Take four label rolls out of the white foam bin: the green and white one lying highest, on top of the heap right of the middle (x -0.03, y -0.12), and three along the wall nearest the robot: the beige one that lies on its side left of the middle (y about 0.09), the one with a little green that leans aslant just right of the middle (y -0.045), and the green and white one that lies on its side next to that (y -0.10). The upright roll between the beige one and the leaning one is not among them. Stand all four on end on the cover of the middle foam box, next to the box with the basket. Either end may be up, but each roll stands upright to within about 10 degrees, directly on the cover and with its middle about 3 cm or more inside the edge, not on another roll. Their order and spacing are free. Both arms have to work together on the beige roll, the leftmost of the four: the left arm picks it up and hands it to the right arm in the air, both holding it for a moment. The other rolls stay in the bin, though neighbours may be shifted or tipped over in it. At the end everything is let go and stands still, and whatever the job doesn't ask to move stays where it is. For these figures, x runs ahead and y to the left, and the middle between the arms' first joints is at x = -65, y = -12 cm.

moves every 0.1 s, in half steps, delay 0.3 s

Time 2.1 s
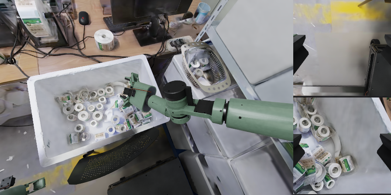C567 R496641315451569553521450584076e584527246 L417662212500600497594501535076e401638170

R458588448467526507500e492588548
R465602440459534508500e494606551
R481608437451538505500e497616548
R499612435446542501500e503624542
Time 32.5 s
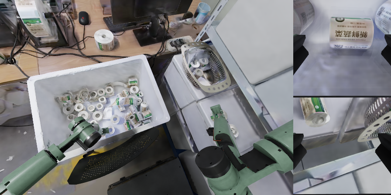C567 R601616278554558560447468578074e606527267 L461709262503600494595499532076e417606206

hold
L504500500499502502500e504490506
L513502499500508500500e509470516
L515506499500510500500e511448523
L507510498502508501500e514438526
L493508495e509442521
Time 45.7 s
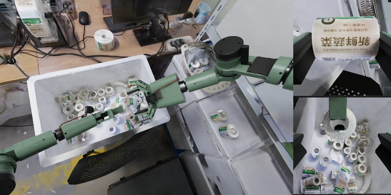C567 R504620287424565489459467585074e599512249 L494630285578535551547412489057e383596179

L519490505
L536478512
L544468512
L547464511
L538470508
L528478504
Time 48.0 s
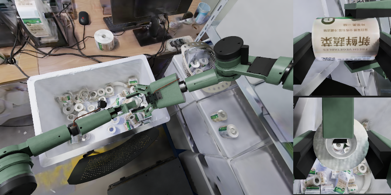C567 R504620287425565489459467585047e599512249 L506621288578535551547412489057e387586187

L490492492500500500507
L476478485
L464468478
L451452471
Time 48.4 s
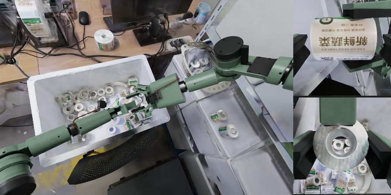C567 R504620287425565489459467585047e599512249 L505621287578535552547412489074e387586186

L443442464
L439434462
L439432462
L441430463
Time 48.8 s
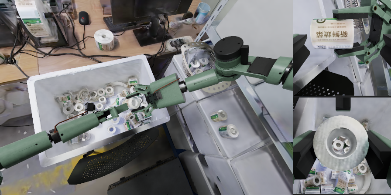C567 R504620287425565489459467585047e599512249 L497612282578535551546412489074e381583179

L443428464
L467458481
L491490496
hold
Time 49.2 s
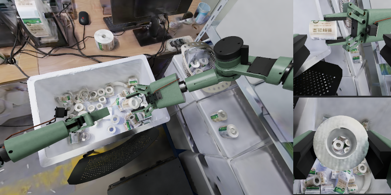C567 R504620287425565489459467585047e599512249 L484597273578535551546412489074e374579168

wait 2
R503500503496506499490e501498498
R511500511490522498490e505486487
R526502521484544496490e509472471
R549504529477564493490e514458456
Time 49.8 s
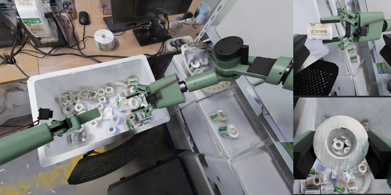C567 R505620287425565489459468585047e599511248 L481593272578535552546412489074e373577165

R583514535474578490490e520452448
R621524535473588488490e523448440
R664534523471598485490e527448433
R698538508472600483490e530450430
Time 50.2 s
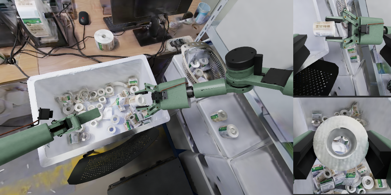C567 R513622292427568508495482598047e601505242 L481593272578535552547412489074e373577165

R720536489477598483490e530456432
R723530470484588481490e528462436
R702522458487576484490e525470445
R659512459490558488490e520480458
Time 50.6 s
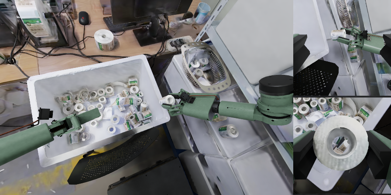C567 R551630295454580538562499578047e606495229 L481593272578535552547412489074e373577165

R593504473494538493490e515486476
R534500489499512497490e509494493
R505500498e507498503
Re508498507
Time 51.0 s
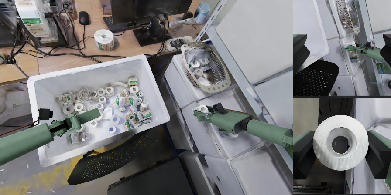C567 R590634288485587546593496538047e611490218 L481593272578535552547412489074e373577165

hold
hold
R513502516500512500490e508500518
R551510547497542503490e517504551
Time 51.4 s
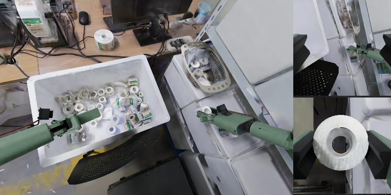C567 R592634287487587547594496535047e612489218 L481593272578535552547412489074e373577165

R593520571493570506490e525512582
R625532571491584507490e528520596
R622536550490576505490e527522587
R586528526493552502490e521518559
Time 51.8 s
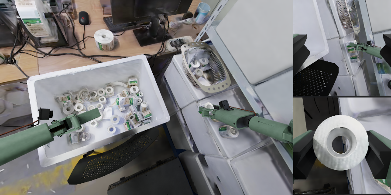C567 R599635294495588548599498514047e614490224 L481593272578535552547412489074e373577165

R536510507498520499490e508508524
R506502500
hold
hold
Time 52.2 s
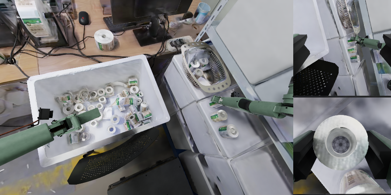C567 R620641303514591540595500468047e618493239 L481593272578535552547412489074e373577165

hold
R501502503
R501504503
R500504500
R500504500
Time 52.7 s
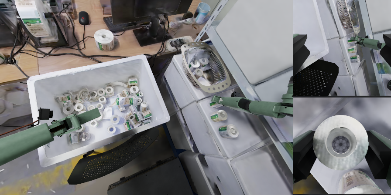C567 R621641303514591540595500468047e618493239 L481593272578535552547412489074e373577165

R500506500
R500506500
R500504500
R500504500
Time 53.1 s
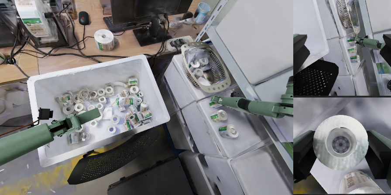C567 R620642303514590540595500468047e617494240 L481593272578535552547412489074e373577165

hold
R502504501
R502504501
R500506500
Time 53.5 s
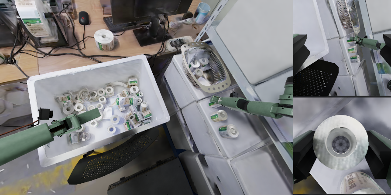C567 R620642303514590540595500468047e616495240 L481593272578535552547412489074e373577165

R500506500
R502504501
R500500500
R500500500
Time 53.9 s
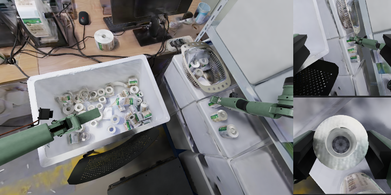C567 R620643303514590540595500468047e615495240 L481593272578535552547412489074e373577165

R502500501
hold
R500500500500500500529
R500498500500500500529
R500498500500500500524
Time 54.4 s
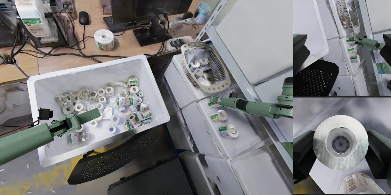C567 R620643303514590541595500468047e615495240 L481593272578535552547412489074e373577165

R500500500500500500507
R500494496
R499488491
R489468485499496497500
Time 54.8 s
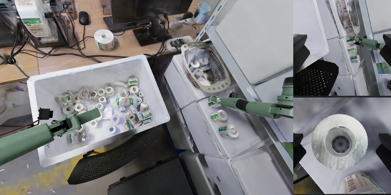C567 R620643303514590540595500468074e615495240 L481593272578535552547412489074e373577165

R477450483497492497500
R452432486494482493500
R433422490490472488500
R427424496490470486500
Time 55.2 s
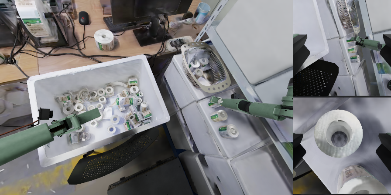C567 R619639300515591540595498470075e619492238 L481593272578535552547412489074e373577165

R420428502490470488500
R420430502488472487500
R419432506490472488500
R451462505496484494500
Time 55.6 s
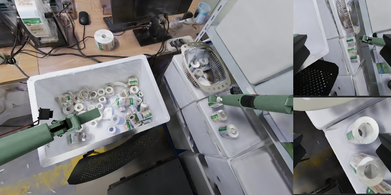C567 R605623299515592536599487491075e630488236 L481593272578535552547412489074e373577165

R491492501e503504510
Re507502509
hold
hold
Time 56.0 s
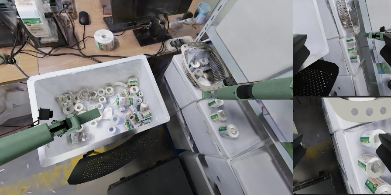C567 R592613300516593534598480508075e631489237 L481593272578535552547412489074e373577165

hold
R489504502498498499500e495504507
R459516508497492501500e477518521
R421536511496484500500e457534540
R384558512493476502500e438556558
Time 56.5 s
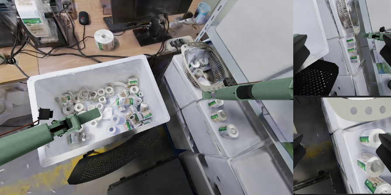C567 R592613300516593533598480508075e630490239 L481593272578535552547412489074e373577165

R355582505490472505500e423578569
R336602494486472508500e416598575
R322620480482472513500e413622578
R321634465479474516500e415642573
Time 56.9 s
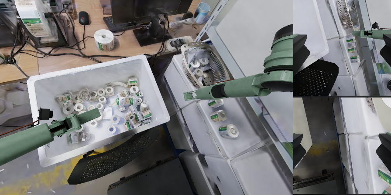C567 R572622302510594531596482522075e620499248 L481593272578535552547412489074e373577165

R328646450477478517500e420662564
R345652442474484518500e429676552
R367652439472492517500e442680536
R391650438472498517500e454678519
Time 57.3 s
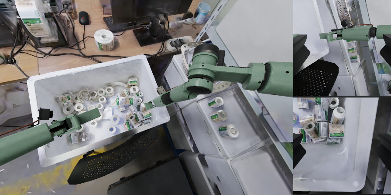C567 R533647297495598519590496543075e602526263 L481593272578535552547412489074e373577165

R419646448475506516500e468670505
R447640452477510511500e479656492
R471626457478510507500e487636482
R490608464481512506500e494610481
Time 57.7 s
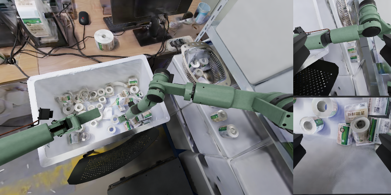C567 R505679285480598499587518547075e590563270 L481593272578535552547412489074e373577165

R502584473487510501500e500580483
R504550484492506499500e499548487
R504520491e500516496
R501504498
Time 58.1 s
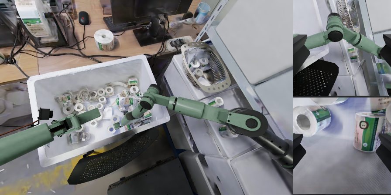C567 R499704277474596487589529537075e588589268 L481593272578535552547412489074e373577165

hold
hold
hold
hold
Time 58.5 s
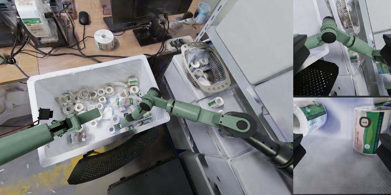C567 R499708275474595485589529534075e587595266 L481593272578535552547412489074e373577165

R504502501502498501477
R506506502502498501477
R506506500500500500484
R506506502
R507506503500500500505
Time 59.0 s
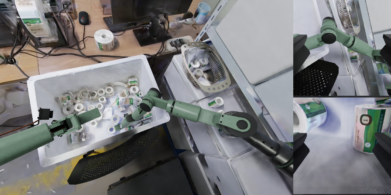C567 R500708275474595485589530535059e588595266 L481593272578535552547412489074e373577165

R506506502
R504504501
R504504501
R504504501500498500500
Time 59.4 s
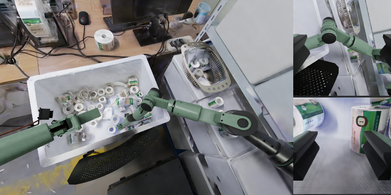C567 R501709275474595485589530535050e589595267 L481593272578535552547412489074e373577165

R504504501
R504504501
R504504501
R504504501
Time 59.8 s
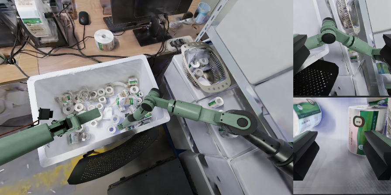C567 R501710276474595485588530536050e589595267 L481593272578535552547412489074e373577165

R504504501
R504504501
R504502501
R504502501502498501500e511508506
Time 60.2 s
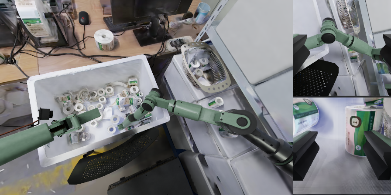C567 R502711276474595485588530536050e590595268 L481593272578535552547412489074e373577165

R504504501e511510506
hold
hold
hold
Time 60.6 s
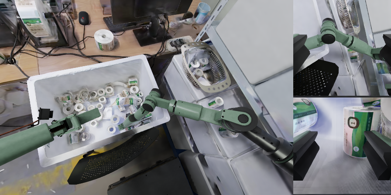C567 R502711276474595486588530537050e591596268 L481593272578535552547412489074e373577165

hold
hold
R500502500
R498504499
R498504499
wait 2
R494500498
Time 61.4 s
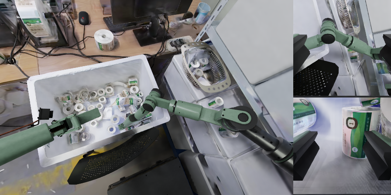C567 R503712276474595486588530537051e591597269 L481593272578535552547412489074e373577165

R489500494
R488500493
R487500495
R491500496
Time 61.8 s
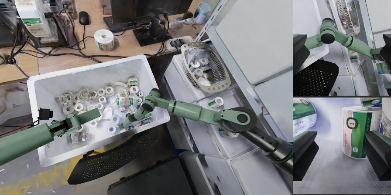C567 R502712276474596486588529536052e590597268 L481593272578535552547412489074e373577165

R493498497
R491498495
R491500495
R493500497
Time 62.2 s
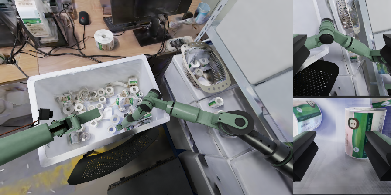C567 R500711276474596486588529537053e588598265 L481593272578535552547412489074e373577165

R493498497
R494500498
R494500498
R495500496
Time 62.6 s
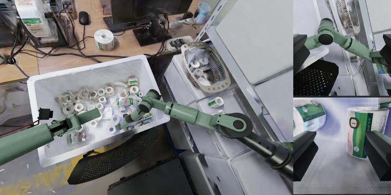C567 R498711275474596486588529537053e587598264 L481593272578535552547412489074e373577165

R494500498
hold
R501494498
R504486500
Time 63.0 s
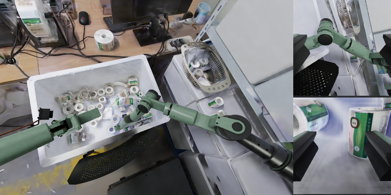C567 R497711275474596486588529537053e585599262 L481593272578535552547412489074e373577165

R502490501
R499500504e506508502
R499504502e504510501
R500506500
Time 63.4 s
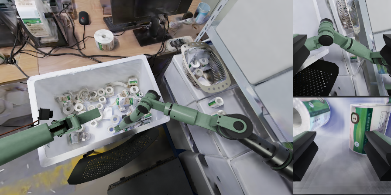C567 R497710273474595486588530537053e586598263 L481593272578535552547412489074e373577165

R500500500
R500500500
hold
hold
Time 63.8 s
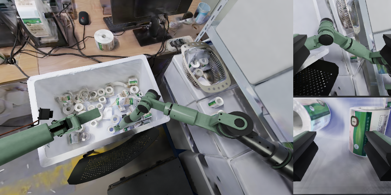C567 R497710274474595486588530537053e586599263 L481593272578535552547412489074e373577165

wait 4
R509504504
R519506507
R520508510
R518508509
R515506506497500501500
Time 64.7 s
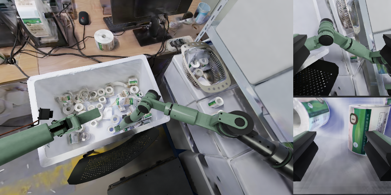C567 R498710274474595486588530537053e587599264 L481593272578535552547412489074e373577165

R514504508
R514506508
R509504504
R504506501
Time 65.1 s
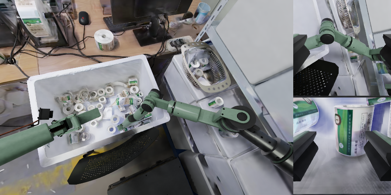C567 R502712276474595485588530537053e591599267 L481593272578535552547412489074e373577165

R501510503
R500510500
R500510500
R500510500
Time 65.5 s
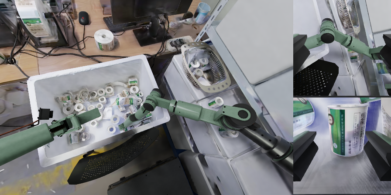C567 R503713276473595485588531537053e592599269 L481593272578535552547412489074e373577165

R500508500
R500506500
R502506501
R502506501
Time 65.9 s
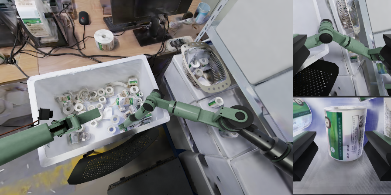C567 R503715277473595485588531536053e592601268 L481593272578535552547412489074e373577165

R500506500
R500506500
R500506500
R501504498
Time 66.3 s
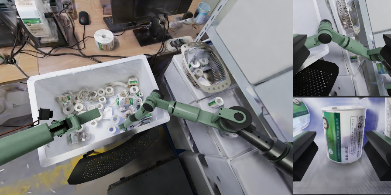C567 R503716277473595485588531536053e591602267 L481593272578535552547412489074e373577165

R501504498e506510502
R501506503e506512500
R501506503
R501506498
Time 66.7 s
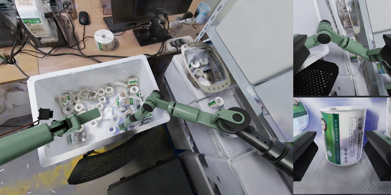C567 R503717277473595485588531537053e591603266 L481593272578535552547412489074e373577165

R500504500
hold
hold
hold
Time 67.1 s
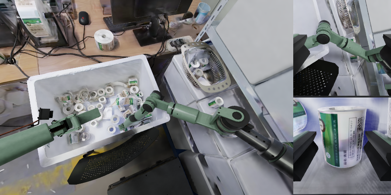C567 R503718277473595485588531536053e591605266 L481593272578535552547412489074e373577165

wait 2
R500502500500500500480
R500502500500500500480
R500500500500500500487
R500500500500500500488
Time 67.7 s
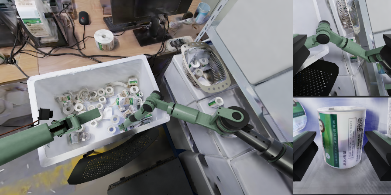C567 R503718277473595485588531536050e591605266 L481593272578535552547412489074e373577165

R500500500500500500488
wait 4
R499490502
R499480502
R500458506
R501436515
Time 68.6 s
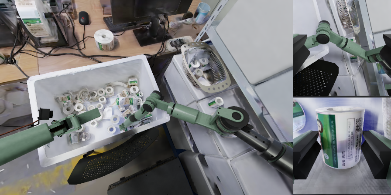C567 R503718277473595485588531537047e592604266 L481593272578535552547412489074e373577165

R509416522501500496490
R516400525504500491490
R522394527505500491490
R526396527505500491490
